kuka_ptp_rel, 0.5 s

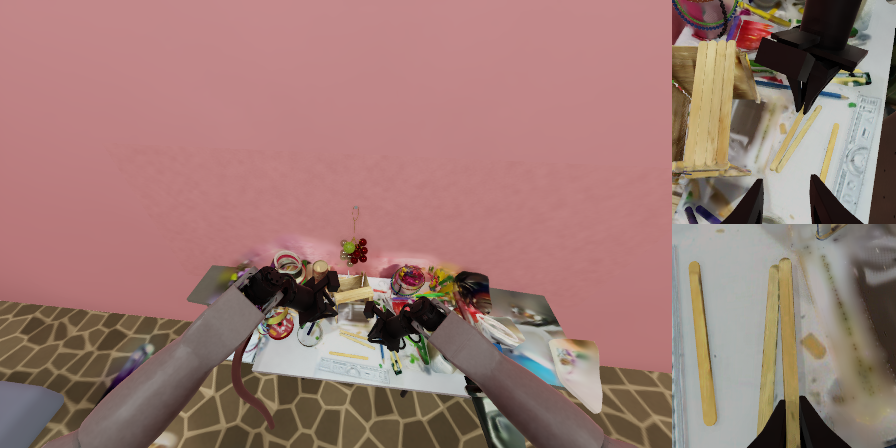R joints -15 -34 40 97 -4 -44 51, 484 -49 18, 6 60 -80, 93 -32 -17, 8. L joints 16 42 -31 -113 6 41 58, 488 70 177, 14 -69 -71, -98 -19 0, 26. Torso joints -485. Base. Camera 157 58 755, 76 0 -65, 1 -100 0

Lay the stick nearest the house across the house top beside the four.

R: PTP_REL {A1 -2.80, A2 -1.71, A3 1.73, A4 1.54, A5 0.00, A6 -0.17, A7 5.33}
R: GRIP(5.3)
L: PTP_REL {A1 0.13, A2 -0.04, A3 -0.12, A4 0.00, A5 0.00, A6 0.37, A7 -0.47}
L: GRIP(25.7)
